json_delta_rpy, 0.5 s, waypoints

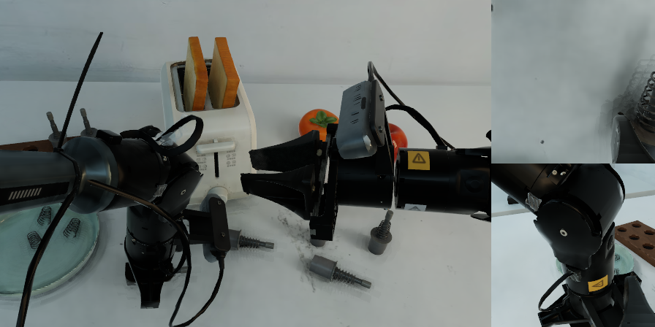R 317 6 222, 25 95 -18, 97 -26 -1, 29. L 323 146 27, 12 21 -97, -98 -13 -15, 26. Camera 19 29 507, 73 -2 -68, -1 -100 2

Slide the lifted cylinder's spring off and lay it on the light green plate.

{"right": {"position": {"x": -1.7, "y": 25.4, "z": -4.9}, "rotation": {"roll": 0.8, "pitch": 0.0, "yaw": 3.9}, "grip": 0.30}, "left": {"position": {"x": -2.9, "y": 4.9, "z": 42.0}, "rotation": {"roll": -17.0, "pitch": -11.4, "yaw": 11.9}, "grip": 0.00}}
